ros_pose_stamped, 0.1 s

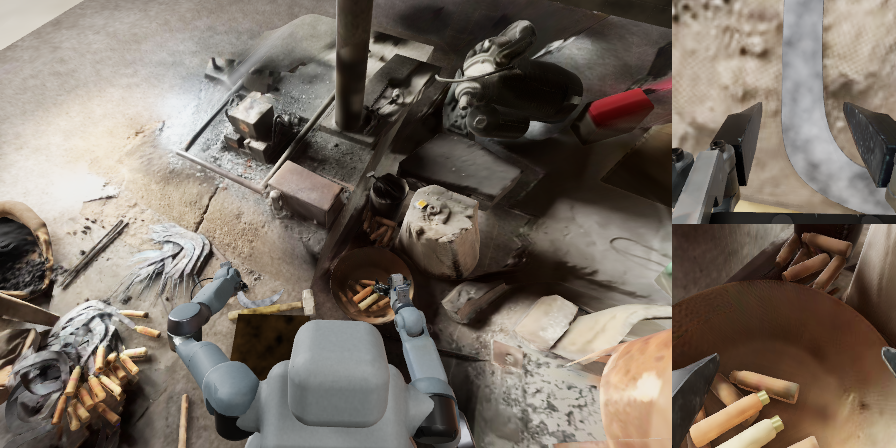R 538 -215 232, 81 12 -58, 16 -99 2, 101. L 527 441 24, 18 8 -98, 38 -93 0, 53. Camera -85 11 1614, 53 0 -85, 2 -100 2
right_pose: {position: {x: 0.5376, y: -0.2146, z: 0.2316}, orientation: {x: -0.885, y: -0.078, z: -0.458, w: 0.027}}
right_gripper: {position: 0.1014}
left_pose: {position: {x: 0.5266, y: 0.4408, z: 0.0241}, orientation: {x: -0.976, y: -0.192, z: -0.099, w: 0.021}}
left_gripper: {position: 0.0527}

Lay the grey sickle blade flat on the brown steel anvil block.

left_pose: {position: {x: 0.5260, y: 0.4399, z: 0.0225}, orientation: {x: -0.976, y: -0.189, z: -0.102, w: 0.020}}
left_gripper: {position: 0.0433}
